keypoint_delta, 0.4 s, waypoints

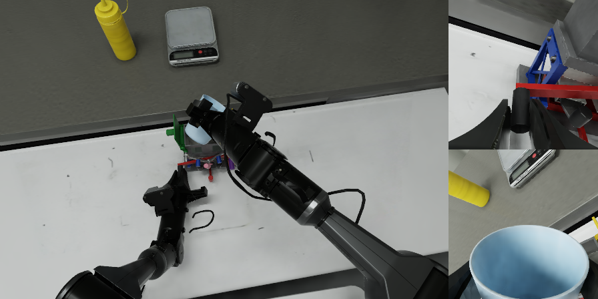R -27 532 299, -38 58 72, 75 65 -13, 72. L -118 750 237, 3 35 94, 94 -33 9, 13. Camera 794, 0 92 38, 100 0 0

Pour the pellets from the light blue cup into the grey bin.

R553481534495466502487457536 L500500500488504499513495501
